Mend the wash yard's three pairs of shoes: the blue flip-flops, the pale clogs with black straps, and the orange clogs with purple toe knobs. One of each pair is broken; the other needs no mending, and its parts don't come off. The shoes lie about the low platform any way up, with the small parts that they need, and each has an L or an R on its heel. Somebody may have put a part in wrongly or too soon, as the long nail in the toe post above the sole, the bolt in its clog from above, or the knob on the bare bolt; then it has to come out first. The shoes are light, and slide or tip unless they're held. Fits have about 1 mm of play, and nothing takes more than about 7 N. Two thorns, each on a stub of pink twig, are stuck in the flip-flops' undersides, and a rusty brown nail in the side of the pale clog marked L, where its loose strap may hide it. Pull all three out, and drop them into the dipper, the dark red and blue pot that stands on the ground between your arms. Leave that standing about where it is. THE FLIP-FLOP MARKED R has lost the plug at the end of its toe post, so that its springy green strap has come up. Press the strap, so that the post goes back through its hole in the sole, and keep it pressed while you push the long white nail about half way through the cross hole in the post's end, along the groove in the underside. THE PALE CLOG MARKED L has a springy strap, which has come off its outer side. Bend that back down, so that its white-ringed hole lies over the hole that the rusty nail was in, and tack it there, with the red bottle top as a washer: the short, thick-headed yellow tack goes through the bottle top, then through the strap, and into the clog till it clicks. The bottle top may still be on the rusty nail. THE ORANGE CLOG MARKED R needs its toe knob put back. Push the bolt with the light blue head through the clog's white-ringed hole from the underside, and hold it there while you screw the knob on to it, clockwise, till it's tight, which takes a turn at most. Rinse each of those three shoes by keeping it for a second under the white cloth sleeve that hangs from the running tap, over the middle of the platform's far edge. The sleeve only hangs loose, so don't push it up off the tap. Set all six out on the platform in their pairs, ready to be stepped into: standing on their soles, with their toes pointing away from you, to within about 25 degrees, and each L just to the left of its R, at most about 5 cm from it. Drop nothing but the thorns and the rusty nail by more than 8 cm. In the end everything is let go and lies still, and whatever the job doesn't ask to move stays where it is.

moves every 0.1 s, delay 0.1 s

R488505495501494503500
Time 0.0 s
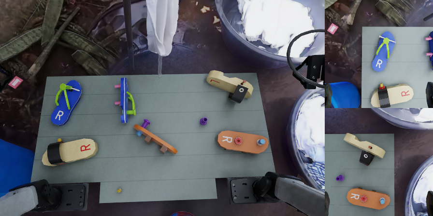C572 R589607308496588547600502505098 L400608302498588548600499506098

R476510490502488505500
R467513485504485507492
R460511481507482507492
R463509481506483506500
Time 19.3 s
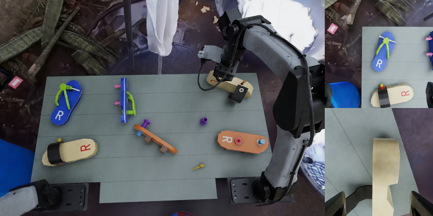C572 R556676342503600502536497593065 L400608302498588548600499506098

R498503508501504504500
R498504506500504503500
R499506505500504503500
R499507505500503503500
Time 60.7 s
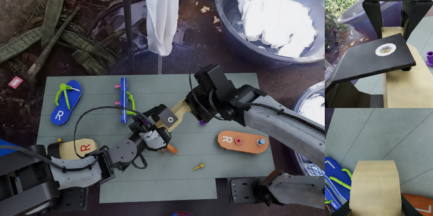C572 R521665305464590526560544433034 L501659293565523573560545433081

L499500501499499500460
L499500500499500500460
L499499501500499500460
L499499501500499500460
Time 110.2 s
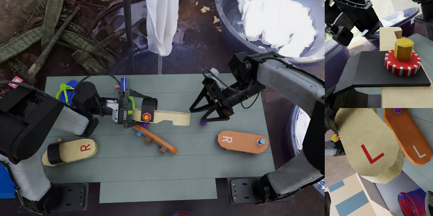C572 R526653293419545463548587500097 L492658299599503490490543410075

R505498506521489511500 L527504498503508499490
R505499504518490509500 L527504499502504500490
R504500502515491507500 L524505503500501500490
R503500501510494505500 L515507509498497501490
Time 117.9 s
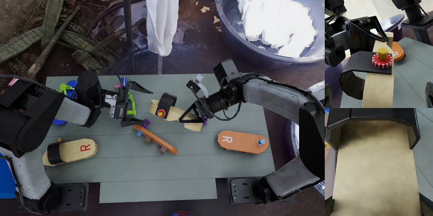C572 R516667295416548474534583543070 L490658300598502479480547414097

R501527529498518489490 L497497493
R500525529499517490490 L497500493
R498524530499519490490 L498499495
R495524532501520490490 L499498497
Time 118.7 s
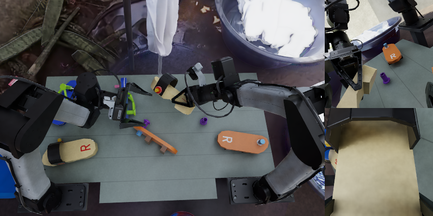C572 R512676316417555505552575541070 L489658298597502477479548415097

R491501532505514495490
R490499532506513496490
R488497532507512497490
R487497530507511497490
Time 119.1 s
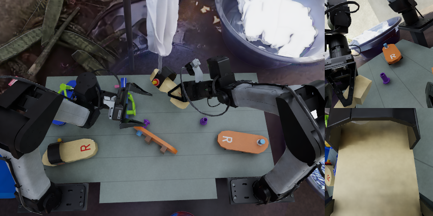C572 R509677323419557515557572539070 L489658298597502477479547415097

R488497528506511498490
R490496526506510498490
R492495523505509498490
R492493519505507499490
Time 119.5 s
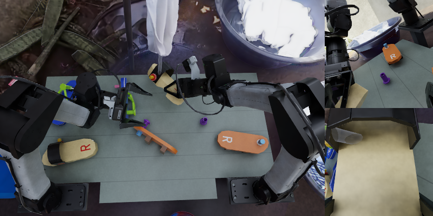C572 R507678326420557520560571538070 L489658298597502477479548415097

R490490517506506500490
R488489516506505500490
R488489515506505500490
R491490515506505500490
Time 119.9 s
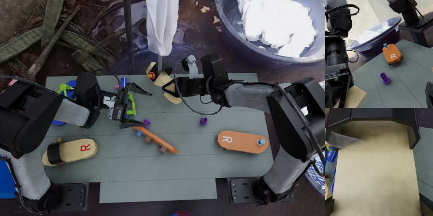C572 R504677326419555521559571539070 L489658298597502477479548415097

R493491516505505500490
R495492515505506499490
R495493515505506499490
R496493515505505499490
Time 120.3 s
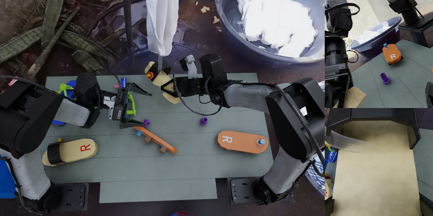C572 R504676327419555522559571539070 L489658298597502477479548415097

R496493514504505499490
R497494513503505499490
R498496509503504499490
R500498506
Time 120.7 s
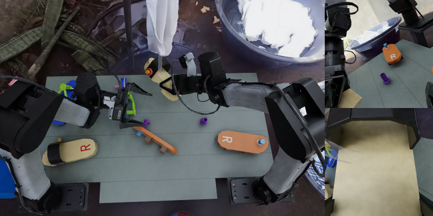C572 R503675330420554526560569539070 L489658298597502477479548415097

R500500503
R500499501
hold
hold
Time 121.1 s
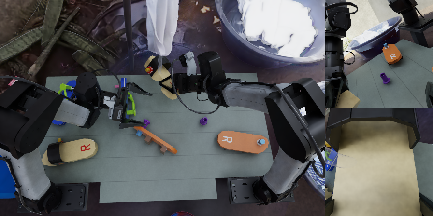C572 R503675331421555528562569539070 L489658298597502477479548415097

hold
R515503500502503495490
R529507500505507491490
R529506500505506491490
R537505495506508488490
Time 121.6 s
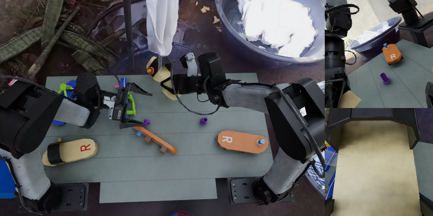C572 R506679330425559530567565537070 L489658298597502477479548415097

R545499496508510486490
R543497497508510487490
R546498497508510486490
R550502494507511485490
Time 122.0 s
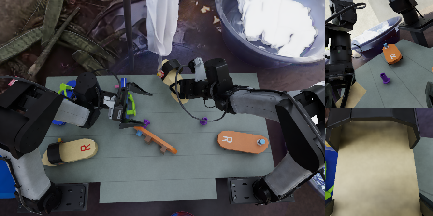C572 R516679329435565540576555534070 L489658298597502477479548415097

R547503491506510486490
R549503492506511485490
R552503491507511483490
R548503491506510484490
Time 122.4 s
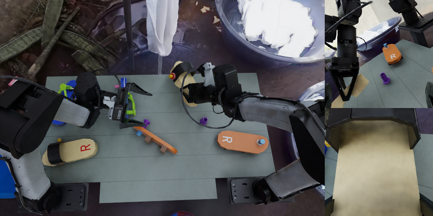C572 R528681326448571548586543529070 L489658298597502477479548415097

R551504491507511483490
R554505490507512483490
R549505491506511484490
R550505492507512484490
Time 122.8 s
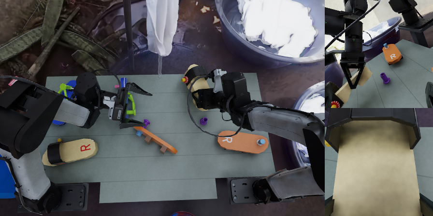C572 R540682323463575555593529522070 L489658298597502477479548415097

R552506491507512483490
R549507490506512484490
R550512488504512483490
R549516486503511483490
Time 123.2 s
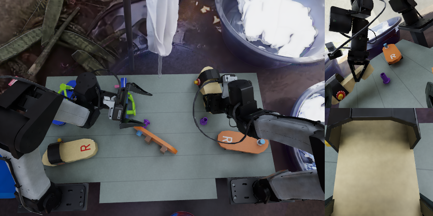C572 R550684321478575562598517515070 L489658298597502477479548415097

R549518484502511483490
R539513487501509486490
R534515488501508488490
R532517487501507490490
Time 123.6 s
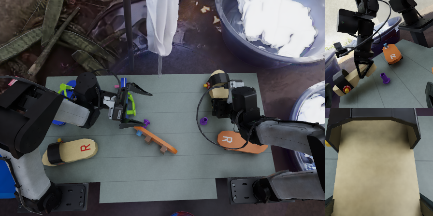C572 R558687320489574567599507509070 L489658298597502477479548415097

R532522484499508490490
R529522482496507491490
R523520487497505493490
R518516492499504495490
